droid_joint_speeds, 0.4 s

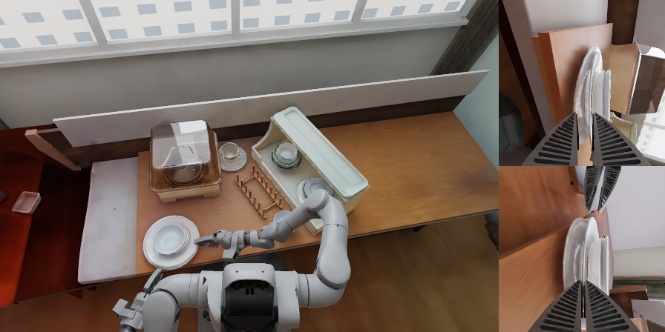R joints 11 -16 -147 -104 -9 -9 -36, 300 226 53, 5 94 -34, 16 33 93, 2. L joints 139 2 -46 -104 -95 56 -37, 157 380 57, 91 -24 -33, 34 2 94, 22. Camera -164 23 1414, 55 -2 -84, 0 -100 3

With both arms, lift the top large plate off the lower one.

[0.00, 0.00, 0.01, 0.00, -0.01, 0.00, 0.01, 1.00, 0.00, 0.00, 0.00, 0.00, 0.00, 0.00, 0.00, 0.81]
